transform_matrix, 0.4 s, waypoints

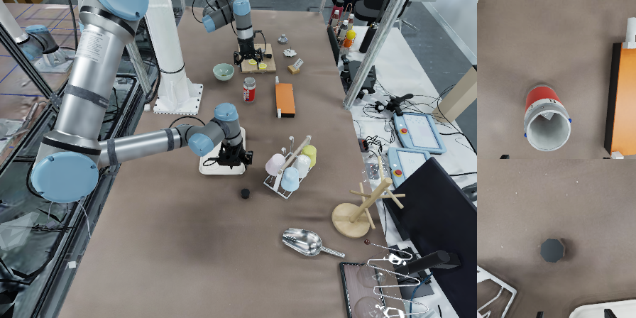R 384 -559 127, 16 -4 -99, -98 11 -16, 61. L 409 11 209, 18 -14 -97, 98 1 18, 87. Camera 413 -1138 1000, -3 58 -81, 100 6 0
right matrix: -0.115 -0.981 0.156 0.384 -0.993 0.110 -0.043 -0.559 0.025 -0.160 -0.987 0.127; gripper: 0.061
left matrix: 0.015 0.984 0.176 0.409 0.991 0.009 -0.136 0.011 -0.135 0.176 -0.975 0.209; gripper: 0.087

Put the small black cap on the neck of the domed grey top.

right matrix: -0.250 -0.968 -0.005 0.418 -0.968 0.250 0.004 -0.628 -0.002 0.005 -1.000 0.084; gripper: 0.062
left matrix: 0.015 0.984 0.176 0.410 0.991 0.009 -0.135 0.010 -0.135 0.176 -0.975 0.209; gripper: 0.088
